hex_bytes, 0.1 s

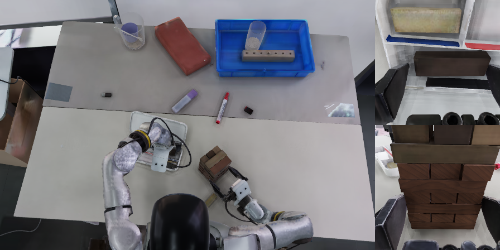R 103 1050 241, -63 15 76, 77 2 64, 70. L -80 1067 334, 3 99 10, -98 1 19, 76. Camera 1086, 0 93 37, 100 0 0

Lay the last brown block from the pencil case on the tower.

8008008008008008004D58037F77FE80280A7F94CB
